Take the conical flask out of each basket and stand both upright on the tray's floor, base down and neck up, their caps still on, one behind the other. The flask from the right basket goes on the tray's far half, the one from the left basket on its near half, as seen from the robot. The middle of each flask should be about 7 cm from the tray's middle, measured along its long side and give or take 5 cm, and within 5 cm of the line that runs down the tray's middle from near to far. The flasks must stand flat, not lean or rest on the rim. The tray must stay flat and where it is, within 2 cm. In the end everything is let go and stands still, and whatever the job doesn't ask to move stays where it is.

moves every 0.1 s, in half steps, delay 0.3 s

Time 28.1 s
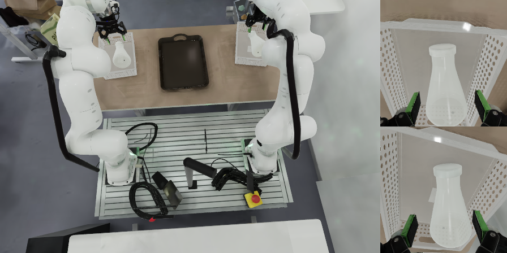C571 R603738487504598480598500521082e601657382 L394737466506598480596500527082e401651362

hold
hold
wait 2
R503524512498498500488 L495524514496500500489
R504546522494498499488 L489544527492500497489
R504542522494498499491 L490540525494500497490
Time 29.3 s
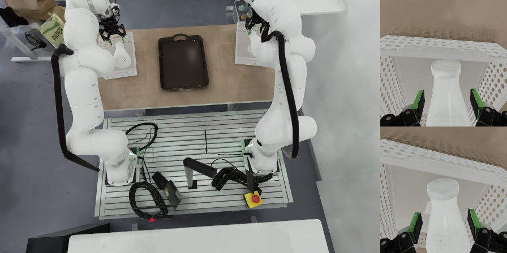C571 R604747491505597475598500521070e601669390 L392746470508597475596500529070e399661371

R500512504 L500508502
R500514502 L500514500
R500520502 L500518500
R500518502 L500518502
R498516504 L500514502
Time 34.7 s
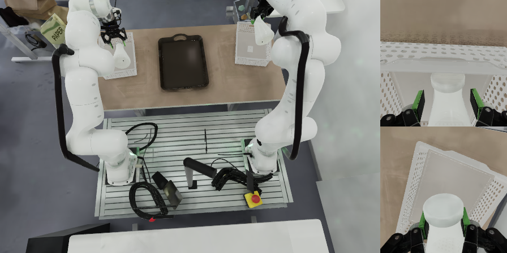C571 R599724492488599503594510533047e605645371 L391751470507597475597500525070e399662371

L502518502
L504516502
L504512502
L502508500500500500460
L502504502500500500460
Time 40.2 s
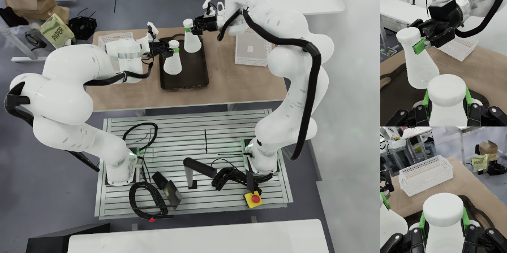C571 R495712469405529514518514597047e596639362 L486711434586533540547480414046e406626313

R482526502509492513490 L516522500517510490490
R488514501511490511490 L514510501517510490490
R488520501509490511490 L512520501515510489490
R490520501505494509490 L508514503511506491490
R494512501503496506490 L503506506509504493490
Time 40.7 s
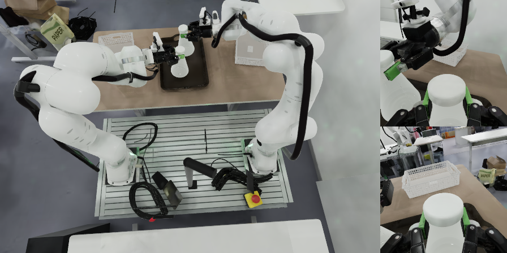C571 R488719467401516506507505600047e595646371 L494718431593517533535493407046e409628322

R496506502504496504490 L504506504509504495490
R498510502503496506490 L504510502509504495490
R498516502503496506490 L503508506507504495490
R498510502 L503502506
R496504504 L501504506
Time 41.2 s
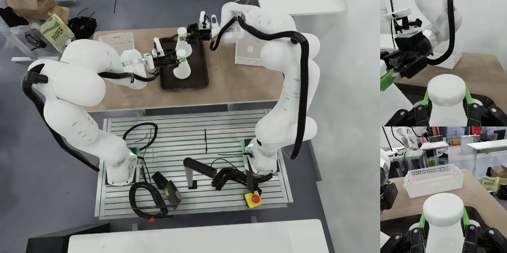C571 R487723467401511503503501600047e595650375 L495722430595511530530498405046e410630329

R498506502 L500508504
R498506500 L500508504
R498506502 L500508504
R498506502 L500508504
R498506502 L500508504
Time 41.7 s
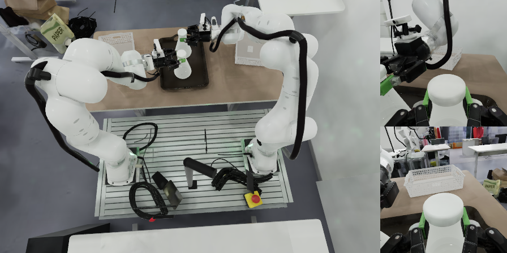C571 R487725467400509502502500600047e595652377 L495723431595508529529499404046e411631331

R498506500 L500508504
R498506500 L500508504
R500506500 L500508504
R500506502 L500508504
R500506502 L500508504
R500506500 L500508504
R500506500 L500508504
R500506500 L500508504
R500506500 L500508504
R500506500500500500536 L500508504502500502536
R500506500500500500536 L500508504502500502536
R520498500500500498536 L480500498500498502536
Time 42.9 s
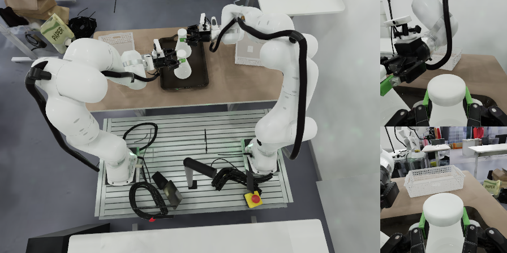C571 R487725467400508502502500600047e595652377 L495723431596508529529499404046e411631331

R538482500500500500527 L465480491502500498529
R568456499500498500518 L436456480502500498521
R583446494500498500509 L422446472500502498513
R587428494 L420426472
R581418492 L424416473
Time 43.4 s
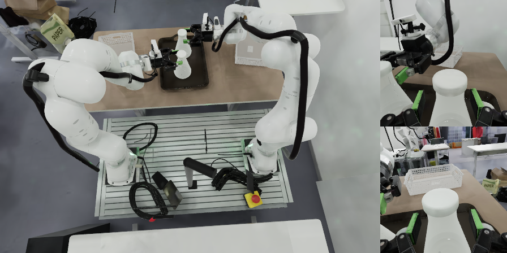C571 R494723468400509502502500600082e598649374 L488722429595509529530500404078e408629326

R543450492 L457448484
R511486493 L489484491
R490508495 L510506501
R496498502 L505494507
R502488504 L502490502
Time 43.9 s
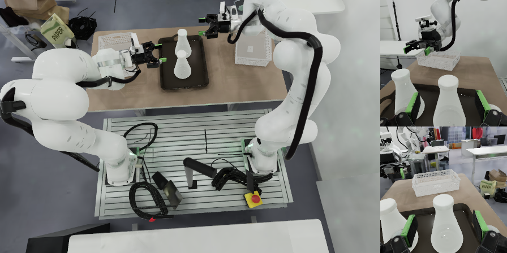C571 R510710467400509502502500600082e603641367 L473709424595509529529499404082e401626312

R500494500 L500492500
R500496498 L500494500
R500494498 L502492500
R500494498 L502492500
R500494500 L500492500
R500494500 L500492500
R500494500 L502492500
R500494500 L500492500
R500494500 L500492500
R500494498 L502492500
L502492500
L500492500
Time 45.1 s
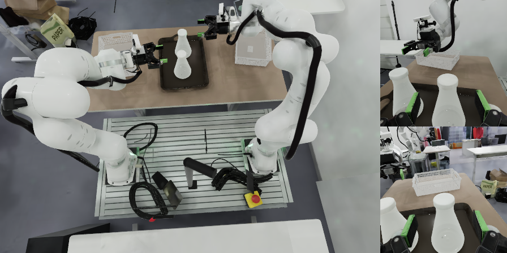C571 R509710467400509502502500600082e603642367 L473709424595509529529500404082e402626313

L500492500
L500492500
L502492500
L502492500
L500496502
hold
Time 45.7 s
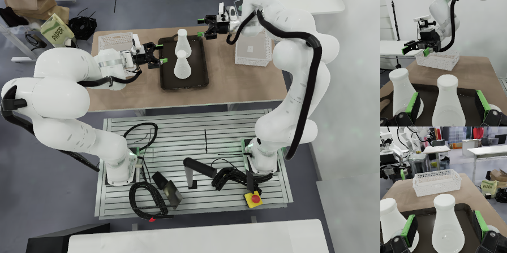C571 R509710467400509502502500600082e603642367 L474709424595509529529500404082e402626313

done
